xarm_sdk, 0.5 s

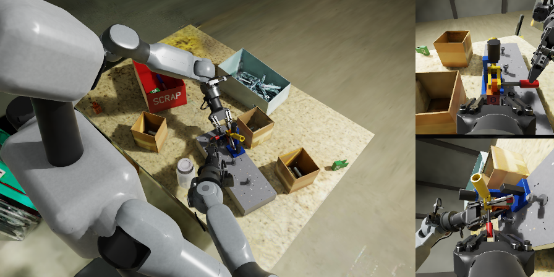R 471 8 118, 73 62 -27, -10 -30 -95, 14. L 544 -4 76, -20 -76 -62, -97 26 -2, 27. Camera -48 -480 1045, 43 44 -79, 71 -70 0
right.set_servo_cartesian([470.7, 8.4, 117.8, -105.9, -9.1, -47.1])
right.set_gripper_position(137)
left.set_servo_cartesian([543.7, -4.0, 76.2, -178.5, -51.7, -106.3])
left.set_gripper_position(257)

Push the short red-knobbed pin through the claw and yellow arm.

right.set_servo_cartesian([481.4, 5.9, 118.1, -105.8, -9.1, -47.0])
right.set_gripper_position(0)
left.set_servo_cartesian([544.0, -3.6, 76.5, -178.5, -51.8, -106.3])
left.set_gripper_position(0)
